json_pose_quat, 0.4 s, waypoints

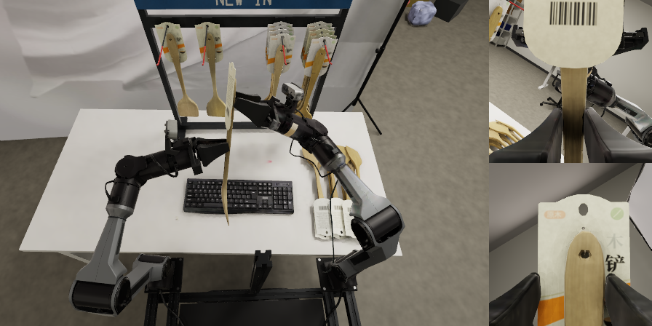R 276 37 580, 6 86 51, 85 22 -48, 49. L 219 75 484, 29 -95 6, -84 -23 50, 17. Camera -146 24 1016, 51 0 -86, 0 -100 0
{"right": {"position": [0.276, 0.037, 0.580], "rotation": [0.750, -0.445, -0.220, -0.437], "gripper": 0.049}, "left": {"position": [0.219, 0.075, 0.484], "rotation": [0.568, 0.639, -0.251, 0.454], "gripper": 0.017}}

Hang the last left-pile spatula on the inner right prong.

{"right": {"position": [0.280, 0.039, 0.578], "rotation": [0.743, -0.451, -0.217, -0.445], "gripper": 0.045}, "left": {"rotation": [0.567, 0.639, -0.251, 0.454], "gripper": 0.000}}
